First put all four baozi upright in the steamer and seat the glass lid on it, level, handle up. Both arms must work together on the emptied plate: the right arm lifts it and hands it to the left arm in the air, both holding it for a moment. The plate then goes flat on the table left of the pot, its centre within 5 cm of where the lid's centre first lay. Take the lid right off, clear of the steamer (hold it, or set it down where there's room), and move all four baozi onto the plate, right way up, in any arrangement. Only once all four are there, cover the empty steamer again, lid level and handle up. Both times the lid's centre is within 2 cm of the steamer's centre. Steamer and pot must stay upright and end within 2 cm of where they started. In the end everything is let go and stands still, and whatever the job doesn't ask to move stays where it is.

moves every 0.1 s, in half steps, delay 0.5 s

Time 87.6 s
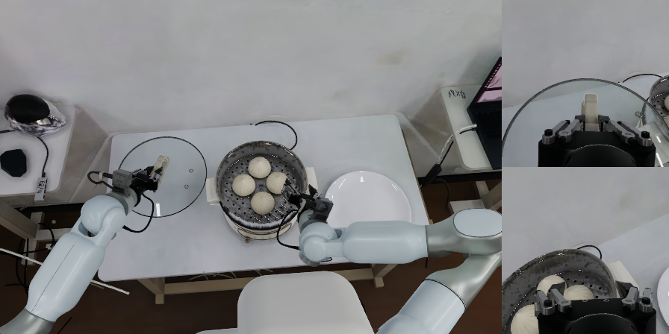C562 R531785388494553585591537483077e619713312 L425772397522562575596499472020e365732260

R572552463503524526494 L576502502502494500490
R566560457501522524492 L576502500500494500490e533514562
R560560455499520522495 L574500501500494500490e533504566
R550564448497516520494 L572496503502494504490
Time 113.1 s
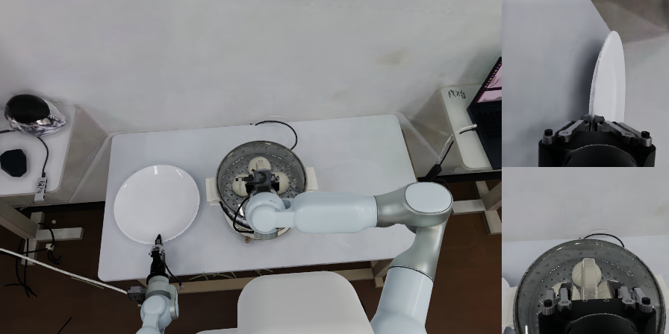C562 R501774389499571571600500502054e592712333 L411841366487540591494408539007e417780212

Re488450501 L506520496
Re488448501 L504514498
R504494504 L506510496
L506510494
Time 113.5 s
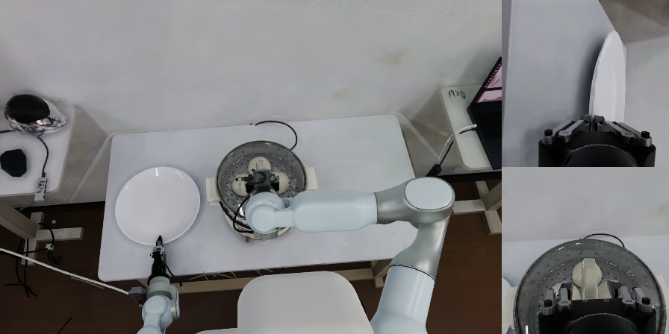C562 R501774389499571571600500502054e591707333 L411844366487540591494408540007e418781213

L506510494
L506510494
L506510494
L504510496
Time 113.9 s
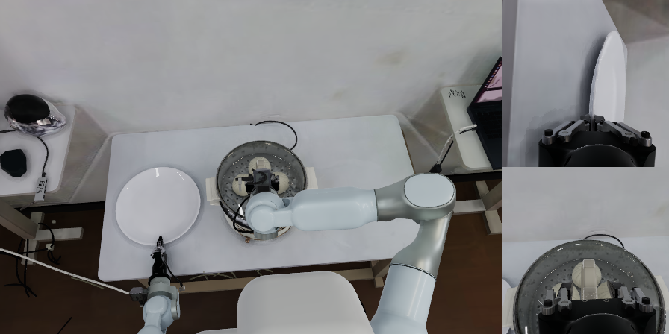C562 R501774390499570571600500502054e590702333 L411845366486540591494408539007e418781213

L502508496
L502506496
L502506496
L502504498
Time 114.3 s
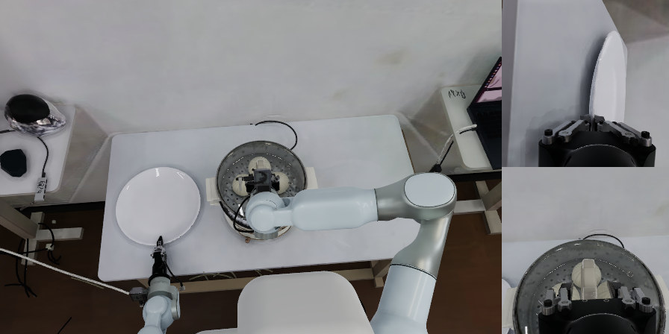C562 R501774390499571571600500501054e590701333 L411845366487540591494408539007e418781213

L500504498
L500504498
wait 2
L500498498498500500519
L500496498498500500519
L500494500498500500515
L496500498498500500505
L499494480
L502488462
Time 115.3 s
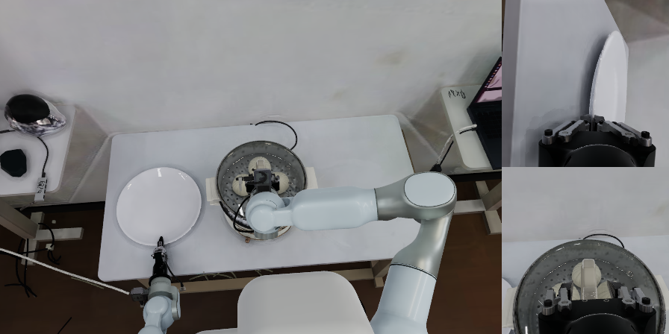C562 R501774390499571571600500501054e590700333 L412846366487540591494408540008e418781213

L502482448500500500505
L500480446500500500505
L500462454500498502513
L500444464500498502510
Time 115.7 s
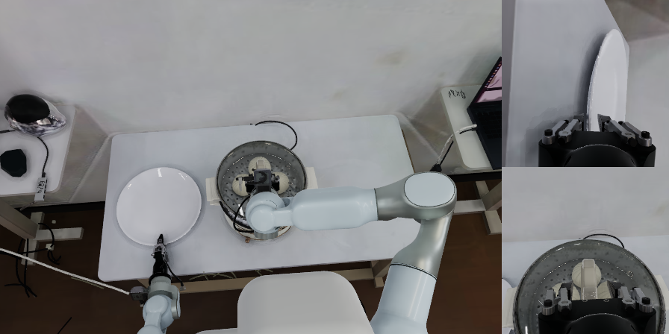C562 R501774390499571571600500501054e590700333 L412845365488541590494409541024e417780212

L499436480502500500514
L497442486502500500509e503480472
L496466494500500500506e509492484
L496488498
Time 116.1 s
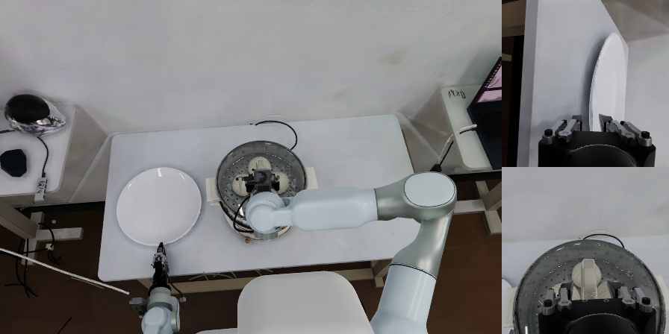C562 R501774390499571571600500501054e590700333 L414842356488542590494409541029e417776204

L494498498
L494500498
L494500498
hold
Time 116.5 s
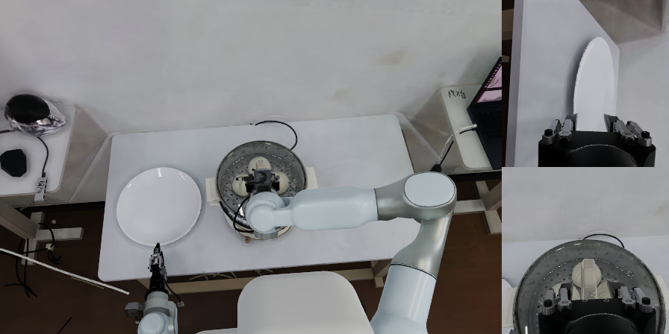C562 R501774390499571571600500501054e590700333 L414831352488541590494409541044e416771198

hold
hold
hold
R498512510
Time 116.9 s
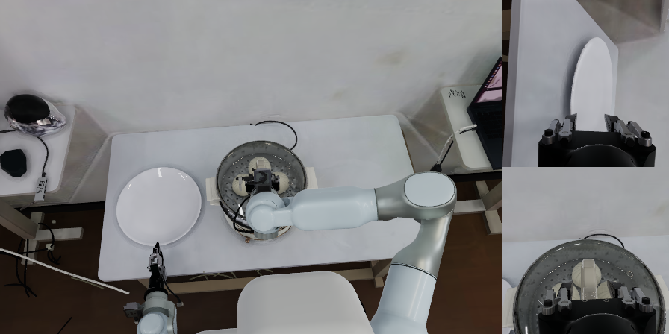C562 R501774390499571571600500501054e590700333 L414830352488541590494409541045e417771197

R495524522
R499538528e482496507
R501542530e480496509
R503536526500502496490
R501532524500502498490
R499522512500500500460
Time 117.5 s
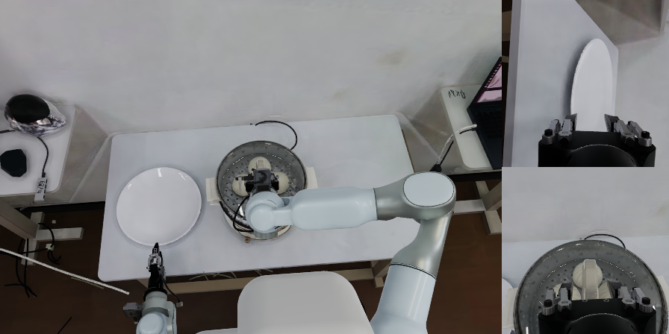C562 R501775391498571571600501501054e589700333 L414830351488541590494409541045e417771197

R504510504500500500460
R502502500500500500466
R496500500500500500481
R496500500500500500480
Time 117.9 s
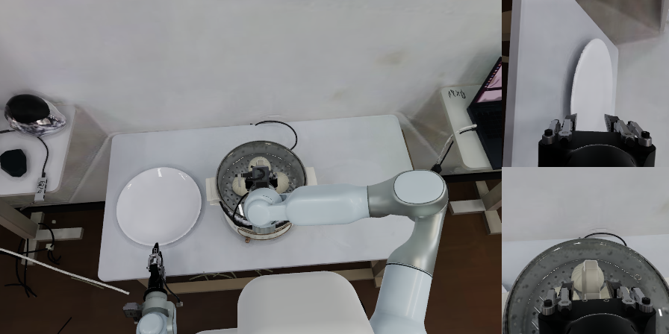C562 R500782396499571571600500501049e587701335 L414830351488541590494409541045e417771197

R496500500500498500480
R496482500
R498462500
R498446502e502460494
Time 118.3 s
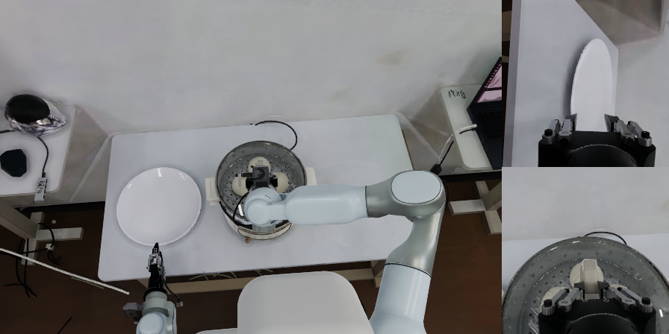C562 R501784397500571571600500500021e586702335 L414830351488541590494409541045e417771197

R502436510e502452494
R501456512
R500478508
R500490504
R500490506
R502490506
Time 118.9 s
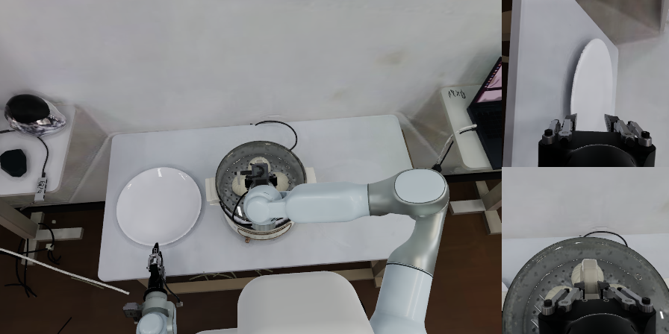C562 R501779396499572569600500502021e586698334 L414830351488541590494409541045e417771197

R502490506
R500492504
R500494504
R502496504
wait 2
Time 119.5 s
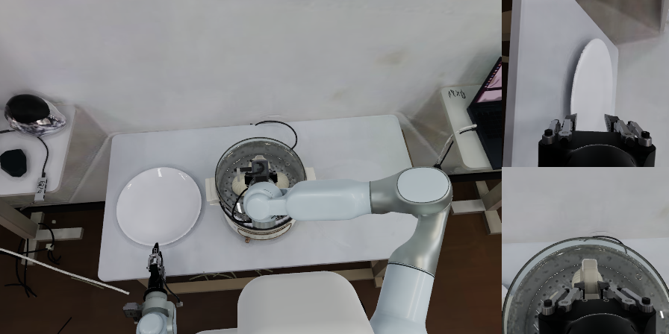C562 R500776396499571570600500502021e586695334 L414830351488541590494409541045e417771197

hold
hold
R524500503500502500490 L512488505496508510500
R550500506500504500490 L524474509489516520500
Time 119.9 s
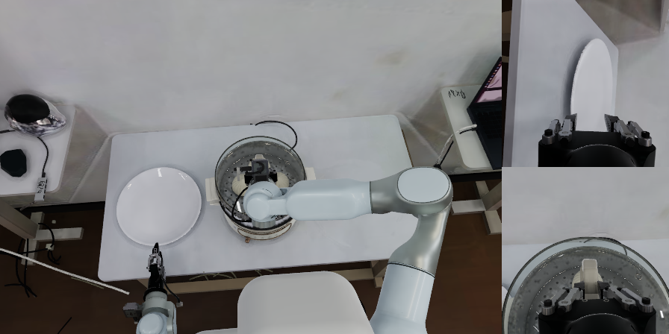C562 R500775397499571570600500502021e587695334 L414830351488541590494409541045e416770197

R570500509 L533458514487522523509
R576500508500506500490 L537454514487526523509
R578500508500508500490 L537452516489526526510
R576500508 L537454514489526526506
R576500509500504500490 L541454514487526523508
R580500510500506502490 L539452516487526525506
R578502508500506502490 L539450518487526525509
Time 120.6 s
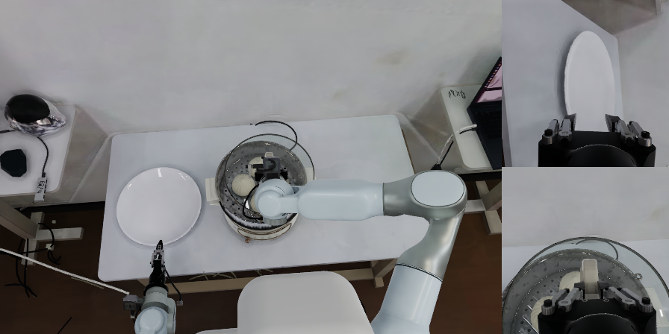C562 R508775398500571571600500500021e593694331 L417827352491547588509413548047e410769199

R578500508500506500490 L539452516487526523506
R576500508498506500490 L537452516489526524508e465500560
R576500508498506500490 L537452516489526526506e471504567
R576500509500506500490e548520456 L537452516489526526508
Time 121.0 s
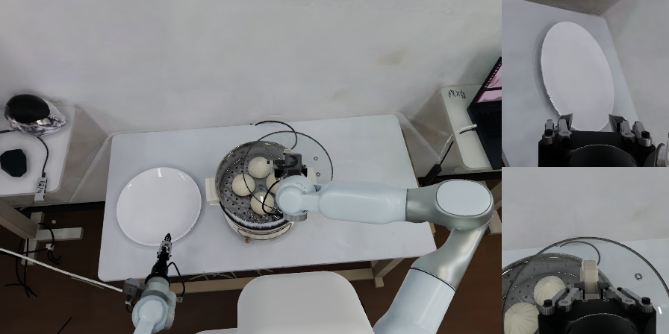C562 R525774400503571571600500496021e605694324 L424818354498557582536424554060e397765206

R576500509500506500490e546524454 L537450518489526526506
R576502506500506502490 L537452518487526523508
R576502508500506502490 L537452518487526523506
R578502508500506502490 L539452522489526526508
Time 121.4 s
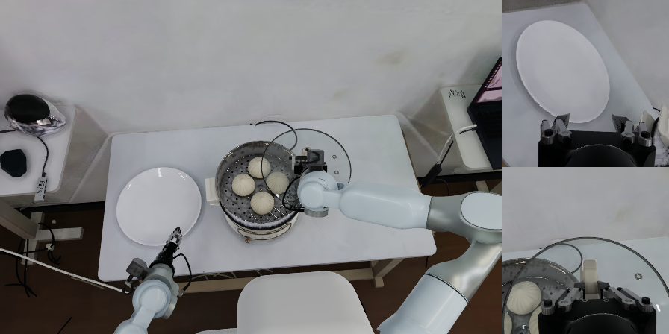C562 R537774402505571570600500493021e613694317 L430811356501565576556437553068e389763217

R578500510500506502490 L547454522489526526505
R578500508500508500490 L557458525489526522507
R578500508500508500490e528522457 L563462527491524520500e492466638
R574500507e528524457 L565472529493520518500e455400656
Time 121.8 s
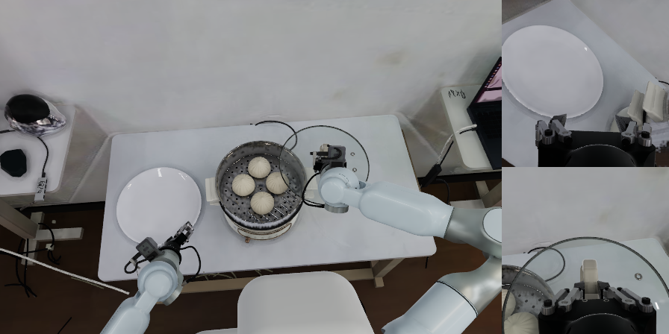C562 R554774404507571570600499490021e623697307 L437802358501575567578457546078e384765236

R576502509500506502490 L559478529493520520500
R578502508500508502490 L559486529495516516500
R576500508500506502490 L559490531497514512500
R572500507500506500490 L563498527498512510500
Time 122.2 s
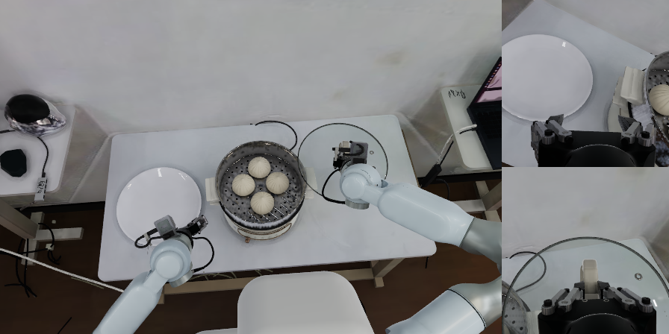C562 R569774406510571570599499487021e629699299 L447794361500581559591476534086e386766258

R568500507500506500490 L563498527498510510500e534436594
R536500504 L563500525498510508500e542442586
R512500501 L561498529498510508500
L561500527498510508500
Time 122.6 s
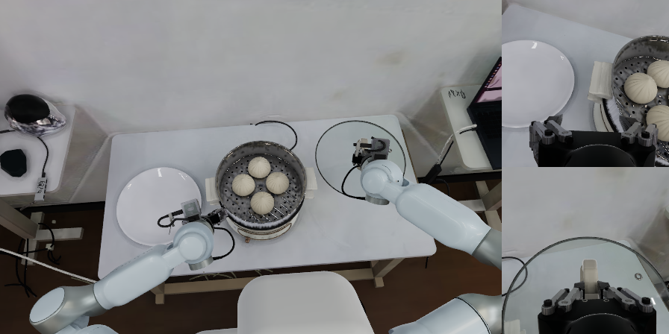C562 R583774408512571570599500484021e634702291 L461791365499584555596486523088e382747287

R496502500 L565500527498510508500e557464563
R496502500 L563502525496510508500e557460561
L559500529498508508500
L533500520500504504500
